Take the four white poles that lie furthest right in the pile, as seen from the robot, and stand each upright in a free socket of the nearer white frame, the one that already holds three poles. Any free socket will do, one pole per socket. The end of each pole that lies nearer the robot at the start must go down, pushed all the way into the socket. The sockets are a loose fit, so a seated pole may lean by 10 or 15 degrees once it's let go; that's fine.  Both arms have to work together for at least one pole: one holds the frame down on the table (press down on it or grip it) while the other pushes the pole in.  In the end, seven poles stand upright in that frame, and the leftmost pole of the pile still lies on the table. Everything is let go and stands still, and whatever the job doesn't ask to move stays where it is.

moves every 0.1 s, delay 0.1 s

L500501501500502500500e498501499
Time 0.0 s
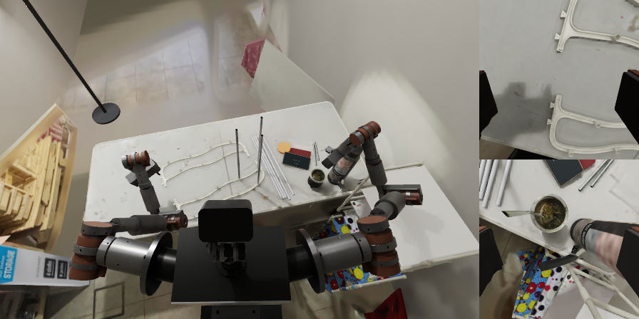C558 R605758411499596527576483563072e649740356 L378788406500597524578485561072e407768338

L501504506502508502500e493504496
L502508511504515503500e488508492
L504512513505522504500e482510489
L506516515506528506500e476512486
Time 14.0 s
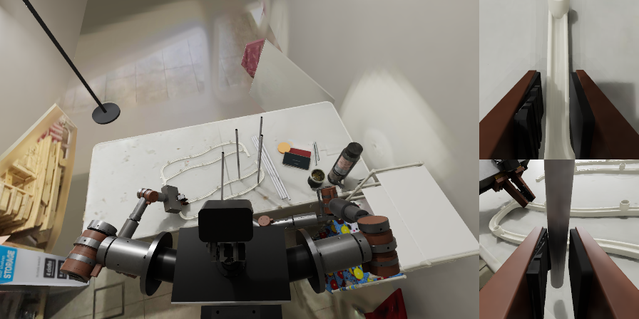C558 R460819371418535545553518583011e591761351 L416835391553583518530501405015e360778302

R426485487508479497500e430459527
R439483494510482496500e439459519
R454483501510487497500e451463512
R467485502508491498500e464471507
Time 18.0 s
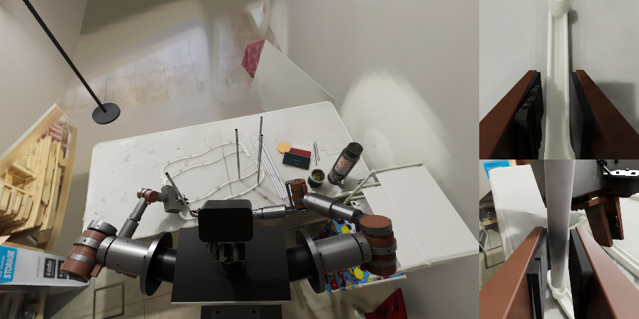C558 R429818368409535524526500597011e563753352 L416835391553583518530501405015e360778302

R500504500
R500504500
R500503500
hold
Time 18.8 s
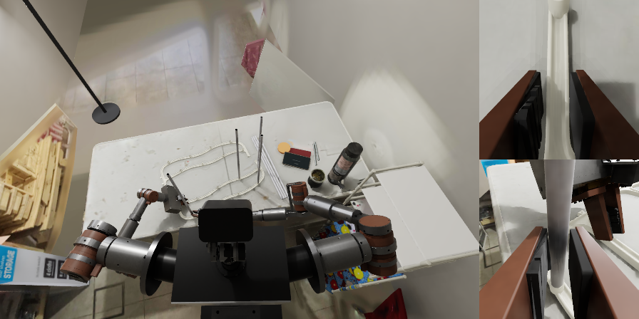C558 R430821368409535524526500597011e563756349 L416835391553583518530501405015e360778302

R500503499e502506493
R501503499
R501503500
R500502500
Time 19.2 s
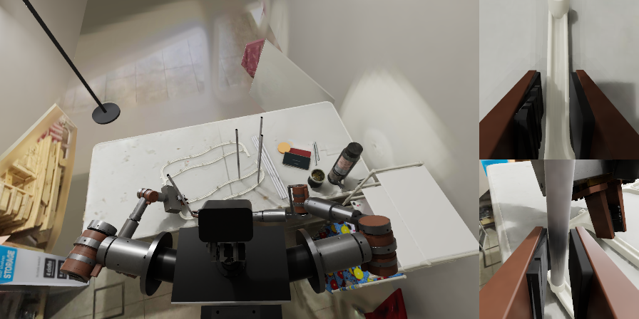C558 R430822368409535524526500597011e563758347 L416835391553583518530501405015e360778302

R500502500
R500502500
R501502500
hold
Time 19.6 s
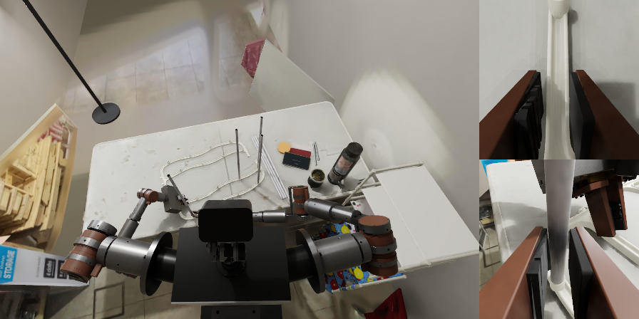C558 R430822368409535524526500597011e563758346 L416835391553583518530501405015e360778302

hold
hold
hold
R499500500500500500516
R500500500500500500516
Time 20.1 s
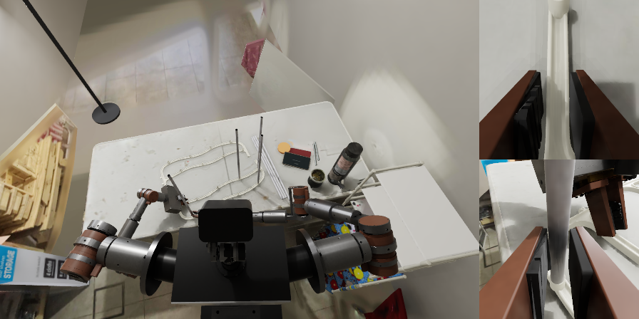C558 R430823368409535524526500597021e563758346 L416835391553583518530501405015e360778302

R500500500500500500506
hold
hold
hold
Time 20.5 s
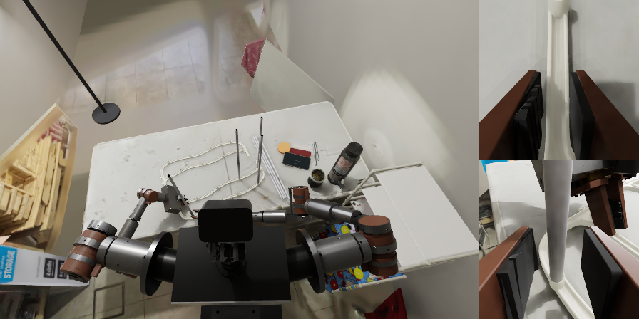C558 R430823368410535524526500597027e564758347 L416835391553583518530501405015e360778302

R505497498
R510494497
R512492498
R511492498
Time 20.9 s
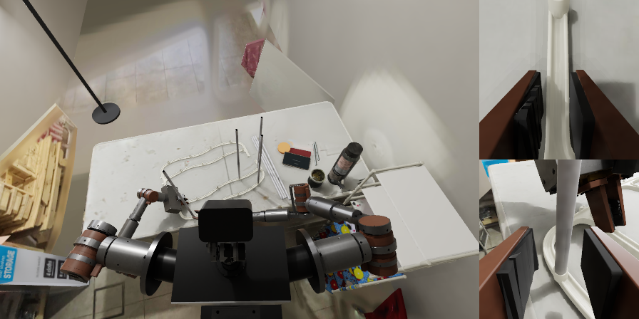C558 R433821366410535524526501597027e567757350 L416835391553583518530501405015e360778302

R510493498
R506496499
R502499500
hold
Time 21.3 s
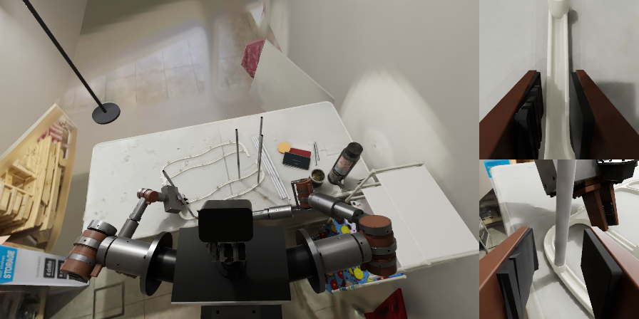C558 R436819366409535524526501597027e570755354 L416835391553583518530501405015e360778302

hold
R503499504e503500502
R511497515501504499500e509498506
R524496529502509498500e517496511
R536495540502512497500e525494516
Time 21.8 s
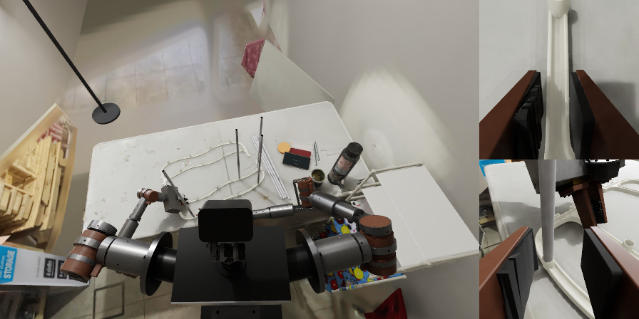C558 R440818372412536530532499595027e575754357 L416835391553583518530501405015e360778302

R549496548502515494500e532491520
R562497551502517491500e538488522
R573498549501517488500e543485523
R582500541500516484500e545482522
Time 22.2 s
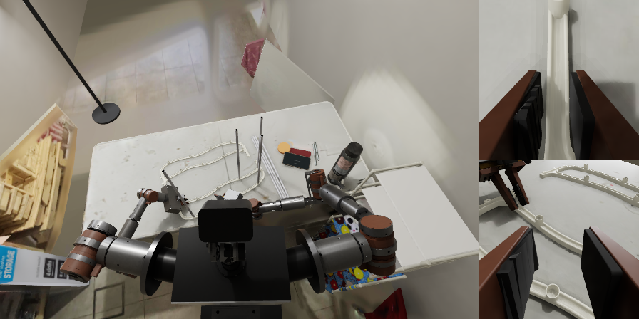C558 R470817395430548553555489583027e591748366 L416835391553583518530501405015e360778302

R588501532499515482500e547479520
R591501522497513480500e546477517
R591501511495510479500e545476513
R586499501494507479500e542477510
